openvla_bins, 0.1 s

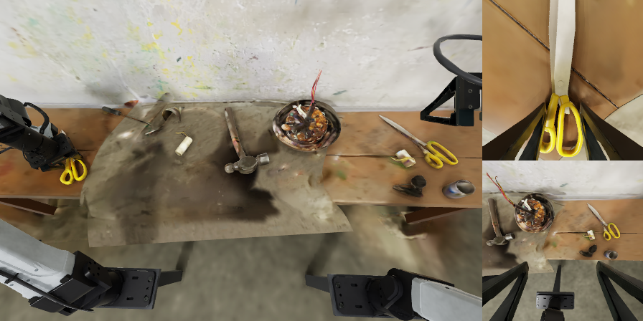R 357 -77 312, -1 2 100, 100 1 1, 98. L -546 1 614, -11 34 93, 79 -54 29, 49. Camera 546, -1 -48 -88

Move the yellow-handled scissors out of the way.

128 128 128 128 128 128 255 128 128 128 128 128 128 195
